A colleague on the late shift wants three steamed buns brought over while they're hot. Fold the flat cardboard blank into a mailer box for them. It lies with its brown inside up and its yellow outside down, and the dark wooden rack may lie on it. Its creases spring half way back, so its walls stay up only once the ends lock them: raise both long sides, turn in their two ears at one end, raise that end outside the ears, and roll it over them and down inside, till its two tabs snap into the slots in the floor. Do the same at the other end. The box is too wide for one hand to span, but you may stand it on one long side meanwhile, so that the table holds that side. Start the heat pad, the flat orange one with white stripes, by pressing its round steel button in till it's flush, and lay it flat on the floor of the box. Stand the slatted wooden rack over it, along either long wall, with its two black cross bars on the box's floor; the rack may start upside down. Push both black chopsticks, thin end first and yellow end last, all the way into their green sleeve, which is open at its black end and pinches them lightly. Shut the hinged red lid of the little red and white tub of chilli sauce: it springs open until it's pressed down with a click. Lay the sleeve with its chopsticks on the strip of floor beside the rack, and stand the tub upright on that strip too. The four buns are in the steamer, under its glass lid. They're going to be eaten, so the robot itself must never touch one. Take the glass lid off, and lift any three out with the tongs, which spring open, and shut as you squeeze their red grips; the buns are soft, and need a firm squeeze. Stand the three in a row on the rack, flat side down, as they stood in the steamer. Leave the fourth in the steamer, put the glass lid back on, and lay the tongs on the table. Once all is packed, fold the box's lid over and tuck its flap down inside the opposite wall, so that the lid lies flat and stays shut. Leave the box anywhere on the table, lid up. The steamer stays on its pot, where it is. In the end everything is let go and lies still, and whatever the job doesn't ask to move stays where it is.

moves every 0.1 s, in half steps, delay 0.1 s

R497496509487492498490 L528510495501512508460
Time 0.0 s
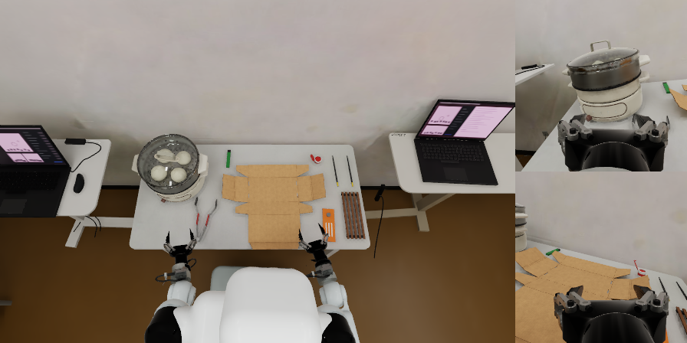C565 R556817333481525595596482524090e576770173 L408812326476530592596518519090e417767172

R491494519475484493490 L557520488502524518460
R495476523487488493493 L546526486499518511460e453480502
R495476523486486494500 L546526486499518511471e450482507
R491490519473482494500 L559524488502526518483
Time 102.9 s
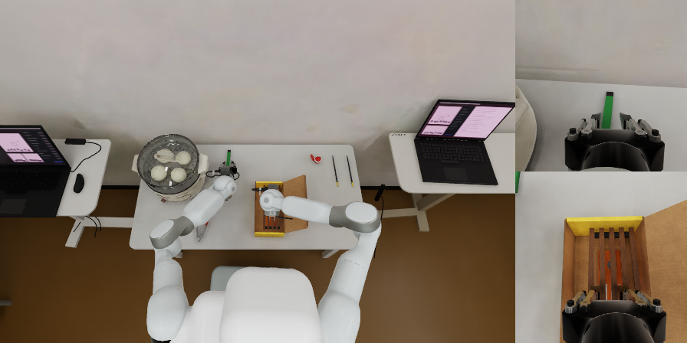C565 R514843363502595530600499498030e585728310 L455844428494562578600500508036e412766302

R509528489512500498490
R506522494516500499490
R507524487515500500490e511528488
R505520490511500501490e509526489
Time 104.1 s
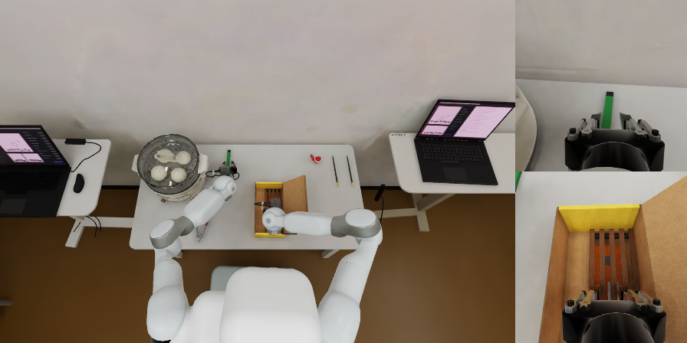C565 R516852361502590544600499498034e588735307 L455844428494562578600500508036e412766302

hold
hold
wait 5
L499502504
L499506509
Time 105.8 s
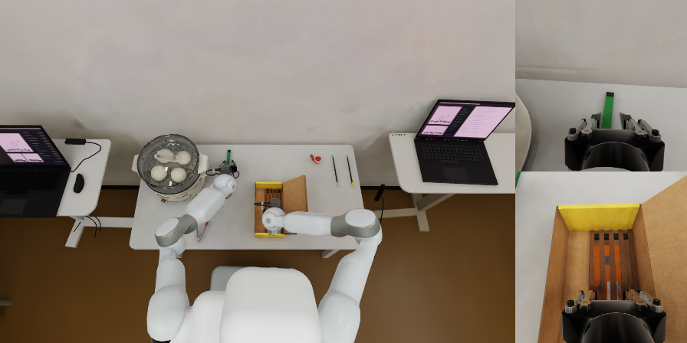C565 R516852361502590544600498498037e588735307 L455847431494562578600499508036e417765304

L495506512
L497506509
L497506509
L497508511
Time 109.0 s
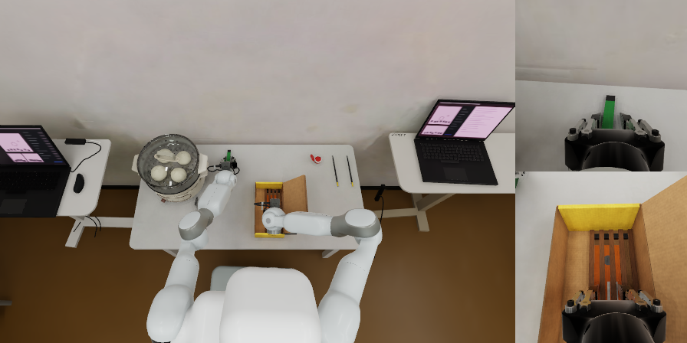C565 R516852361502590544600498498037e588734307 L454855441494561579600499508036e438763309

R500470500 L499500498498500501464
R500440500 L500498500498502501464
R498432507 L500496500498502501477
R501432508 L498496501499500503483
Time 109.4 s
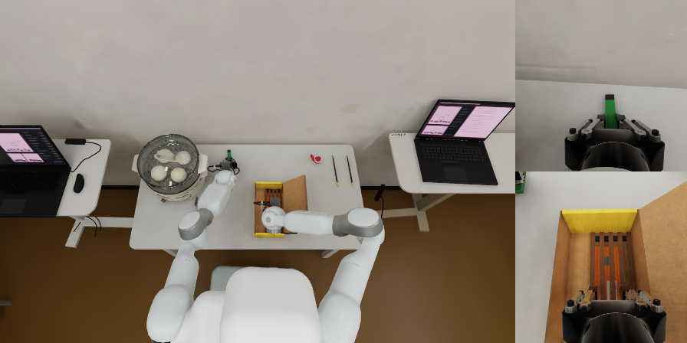C565 R516846360503590543600498498037e589731306 L454855440495562578600499507018e437763309

R502428506 L499498503501500502483
R501432508e522480489 L503498501500500500483
R511434513503500501481e527480485
R520434517501502502481
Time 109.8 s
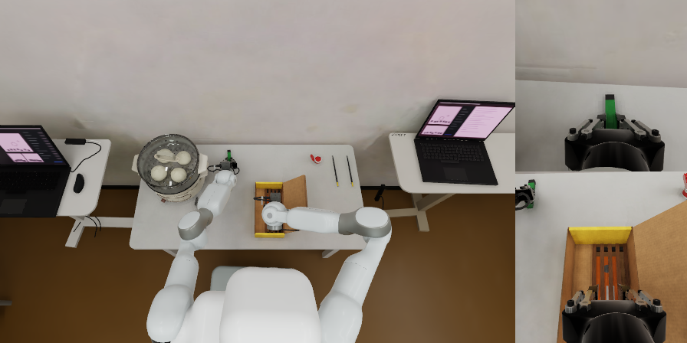C565 R516833360503590543600498499034e593726305 L454855440494562578600500507018e437763309

R526426523501502502488
R525424526
R526424523
R526424523
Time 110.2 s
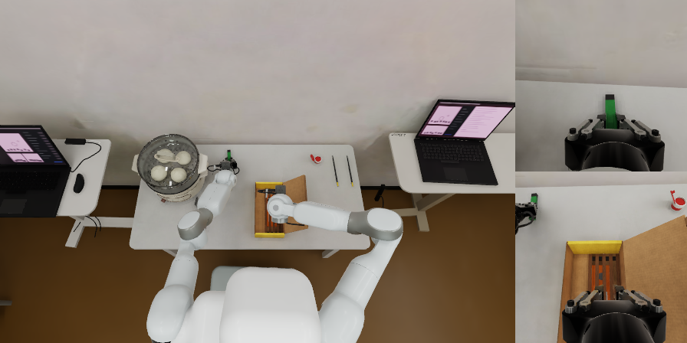C565 R521820363502590543600498499019e598720302 L454855440494562578600500507018e437763309

R529426524
R531428526503500501500
R533428523
R541434525
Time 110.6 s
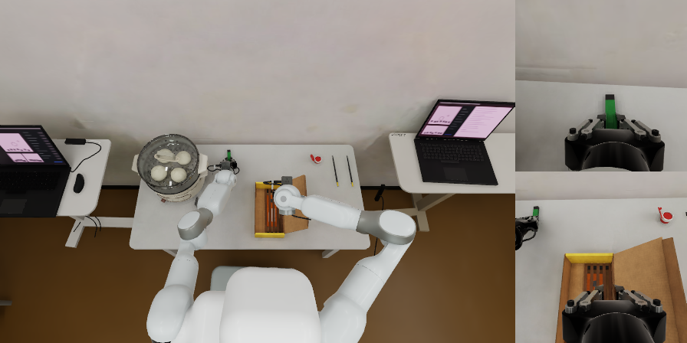C565 R526807367502591542600498500019e603713299 L454855440494562578600500507018e437763309

R548440527500500500500e530484469
R555444527
R562454529
R567464527
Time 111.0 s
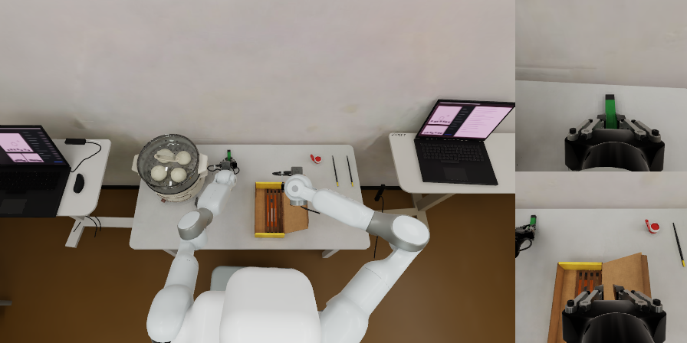C565 R535796371502591542600498501019e608710294 L454855440494562578600500507018e437763309

R569470526
R573476525
R575484525501502502500
R576490522
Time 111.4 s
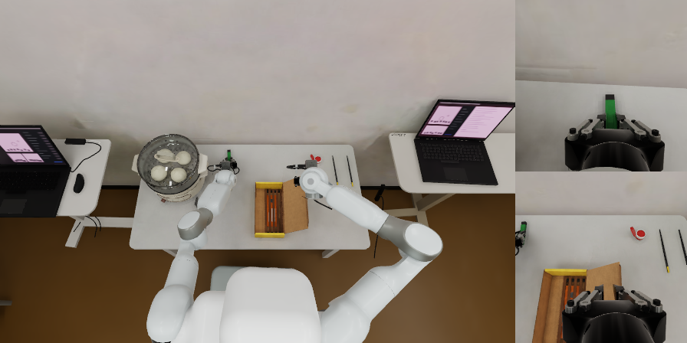C565 R548792375501591542600498501019e614708287 L454855440494562578600500507018e437763309

R576496522e523484466
R576502522501500502500e519480469
R580502521
R579512519
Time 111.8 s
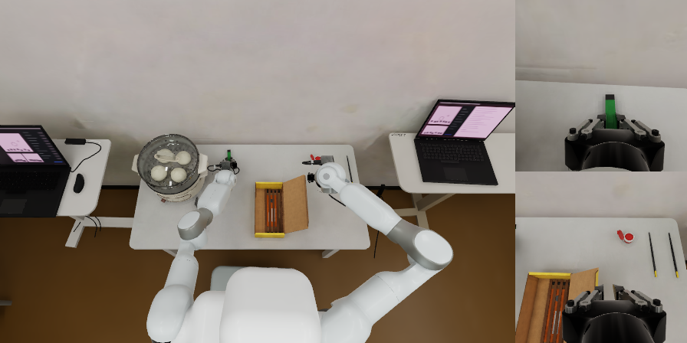C565 R562792379500591541600499503019e618706281 L454855440494562578600500507018e437763309

R575520518
R574524516
R569530518e496470499
R562540516499502498500e495482504
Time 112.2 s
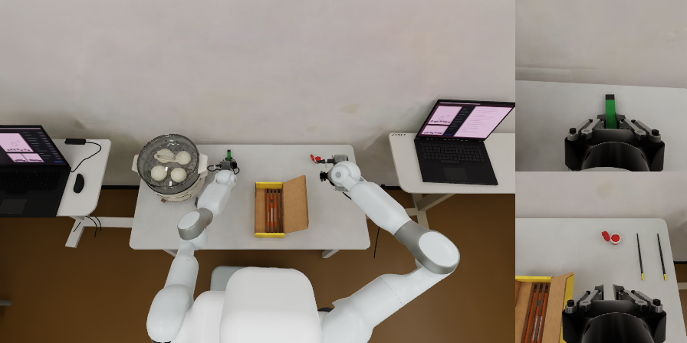C565 R576797383499591541600500502019e619701278 L454855440494562578600500507018e437763309

R557544515
R547550515500500500500
R543560510
R542564508497500499500e484496522
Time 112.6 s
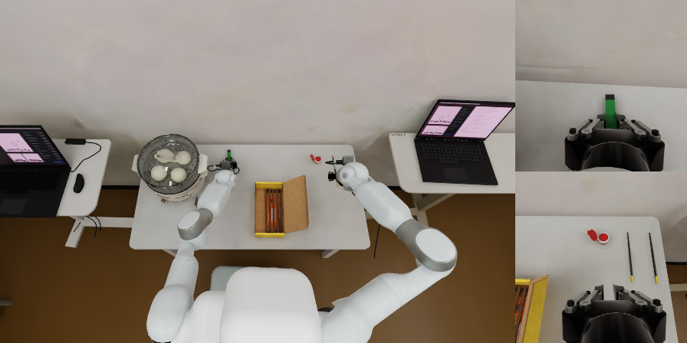C565 R586806386500591542600499502019e618701280 L454855440494562578600500507018e437763309

R538566509e480492529
R539562511
R537562511498498501500
R535568506
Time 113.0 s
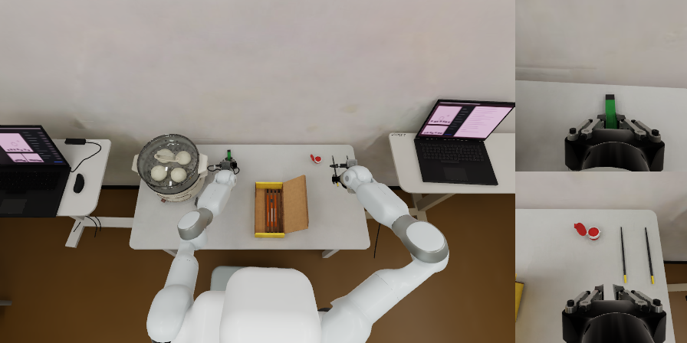C565 R594819389500591541600499503019e615702284 L454855440494562578600500507018e437763309

R538566509e477514533
R532562507e475510533
R524538503
R516532503
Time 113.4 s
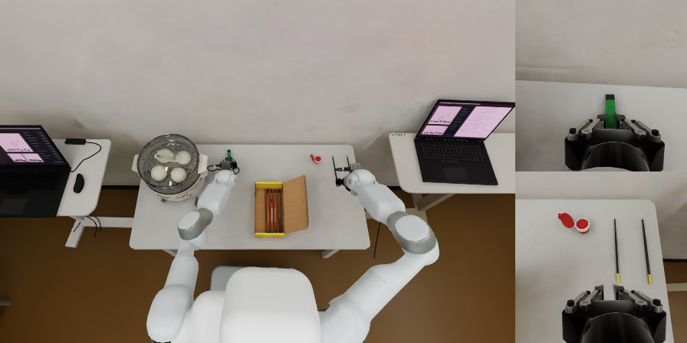C565 R601831390499592540600499503019e612705289 L454855440494562578600500507018e437763309

R514532506
R516532503e481508521
R513526502e481502521
R511518503
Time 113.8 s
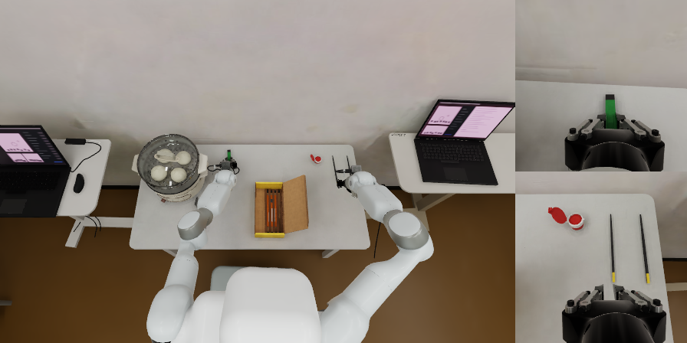C565 R604837391499592540600499503019e609707292 L454855440494562578600500507018e437763309

R508514504
R505514503
R505514503498498501500
R505514503
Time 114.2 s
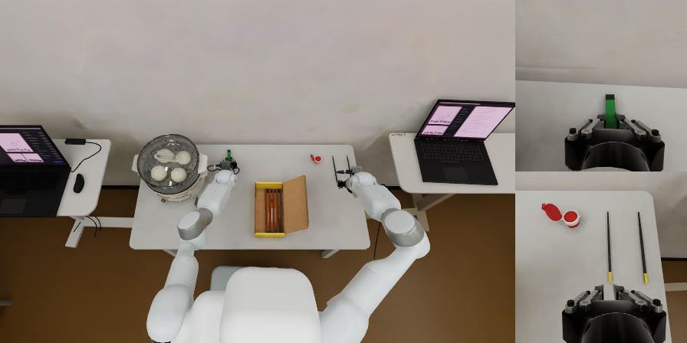C565 R605840392499592540600499503019e608709294 L454855440494562578600500507018e437763309

R507512502
R503508501e488496510
Re490492509
R499498503
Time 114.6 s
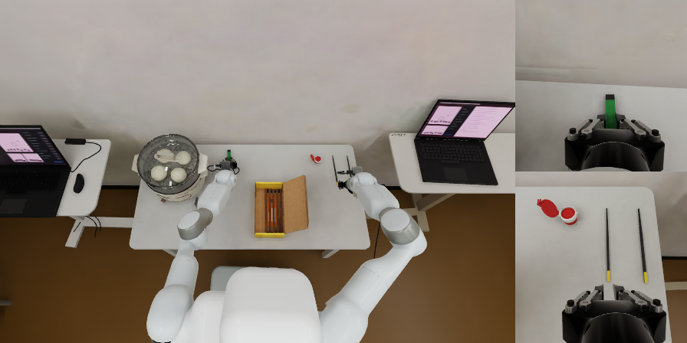C565 R607843391499592539600499504019e606710296 L454855440494562578600500507018e437763309

R497494505
R499496503
R499496503
hold
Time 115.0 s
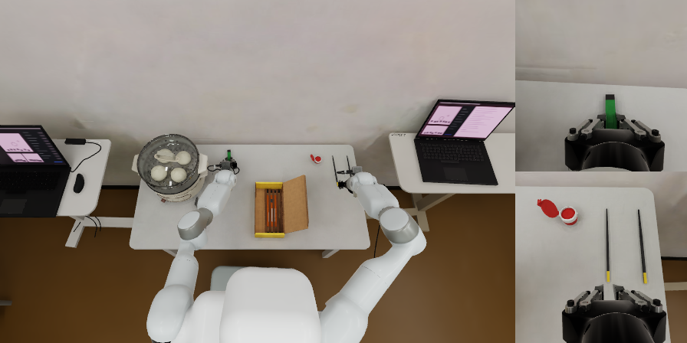C565 R607842392499592539600499504019e605709296 L454855440494562578600500507018e437763309

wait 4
R501506504
R502510506
R500512506
R496514508
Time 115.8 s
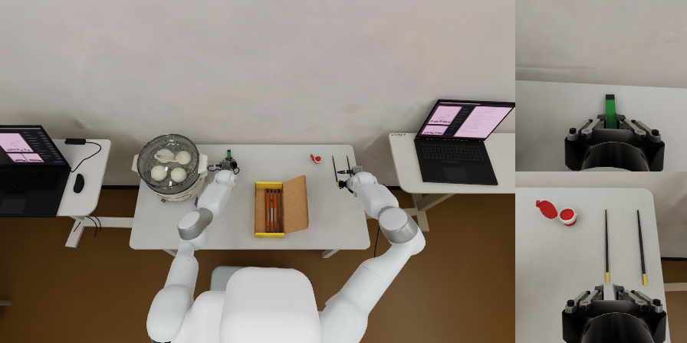C565 R607843392499592539600499504019e605710297 L454855440494562578600500507018e437763309

R497514509
R498514507
R498514507499502498500e482504516
R498514507e480504517
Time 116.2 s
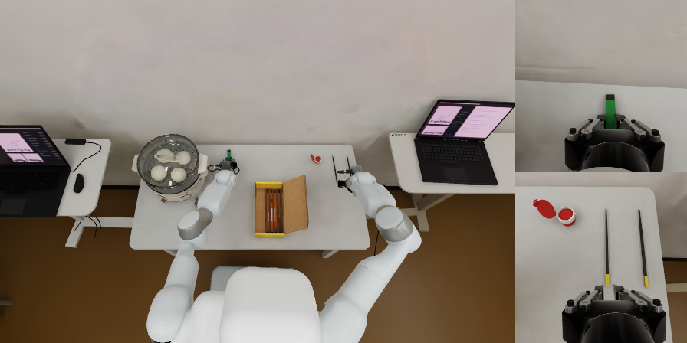C565 R607845394499592539600499503019e603712298 L454855440494562578600500507018e437763309

R498512507
R500512506
R500516506
R500514506
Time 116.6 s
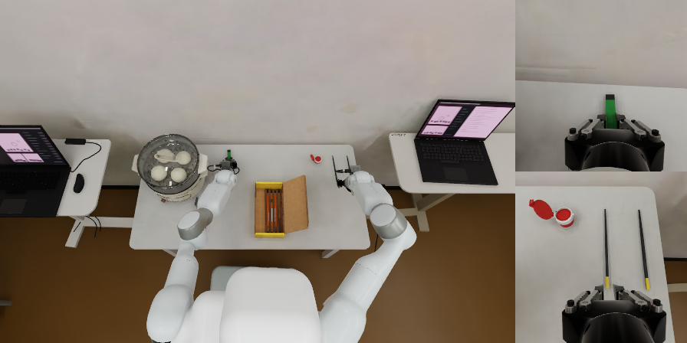C565 R607847395500592539600499503019e601713301 L454855440494562578600500507018e437763309

R498514507
R496514508
R495514506
R497514505
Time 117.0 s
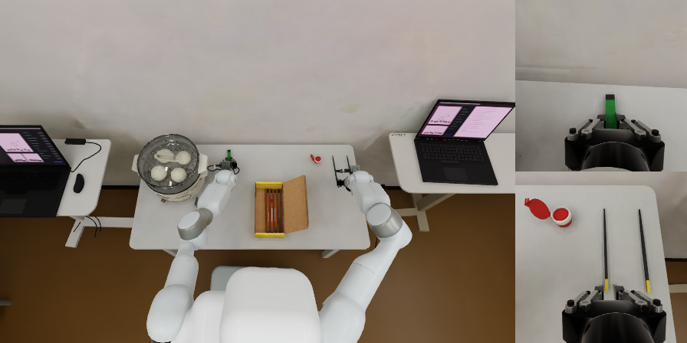C565 R608849397500592539600498503019e599716302 L454855440494562578600500507018e437763309

R497514505
R497516503e481508514
R495516504e481508514
R499516504
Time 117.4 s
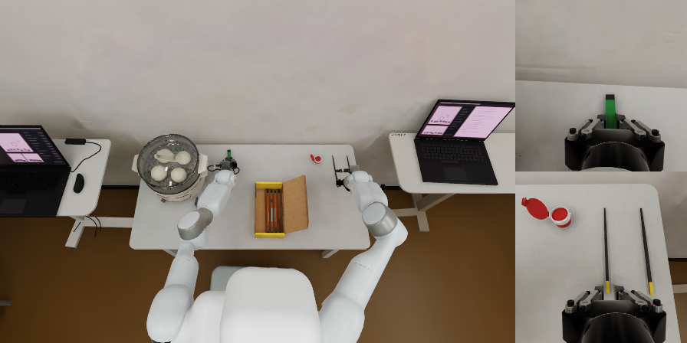C565 R607852398500592539600499502019e597718304 L454855440494562578600500507018e437763309

R498514507
R497514503
R496512499
R496510499
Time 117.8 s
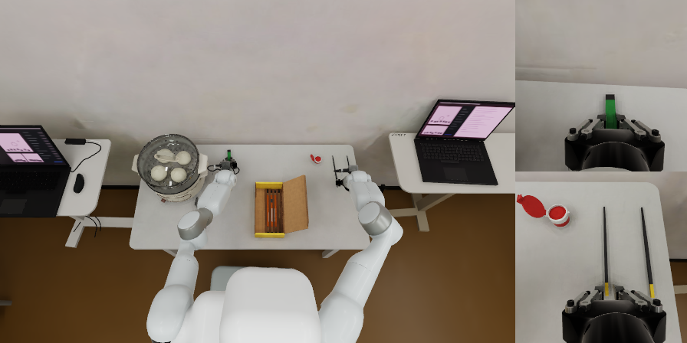C565 R608854399500592539600498503019e595720305 L454855440494562578600500507018e437763309

R498508501
R496508501
R496510499
R500500500
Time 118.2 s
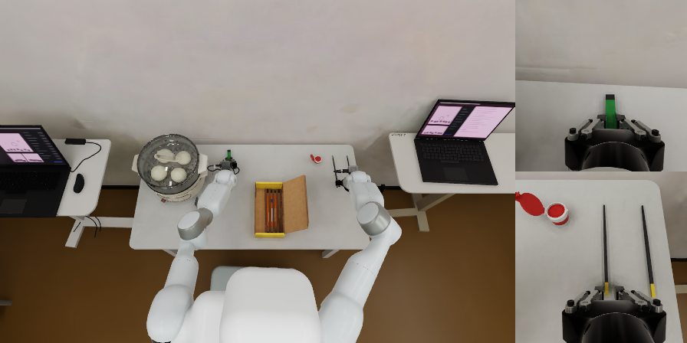C565 R608855399501592539600498503019e594721305 L454855440494562578600500507018e437763309

R500500500
hold
hold
hold
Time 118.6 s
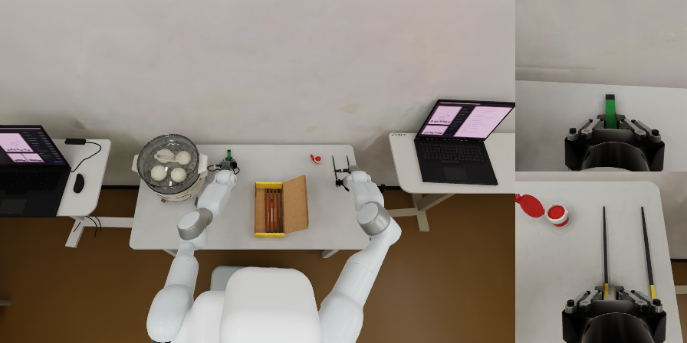C565 R608855400500592539600499502019e594721305 L454855440494562578600500507018e437763309

R499504498500500500481
R497504499500500500481
R500502500500500500490
hold
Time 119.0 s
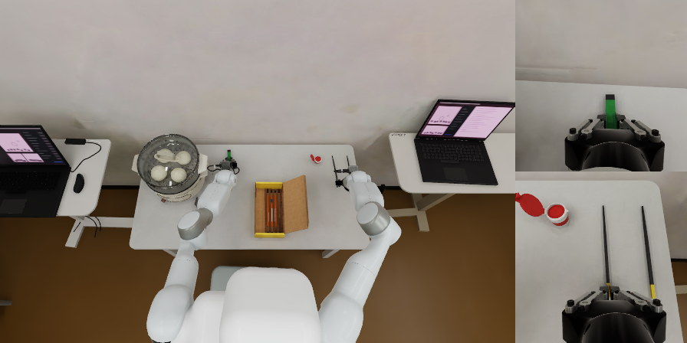C565 R608855399500592539600499503005e594721305 L454855440494562578600500507018e435763309

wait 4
R499460498 L501474468
R499420498 L504450438
R491406499502492499496 L519454435e380518460
R482418489504482499496 L549468449503508495490
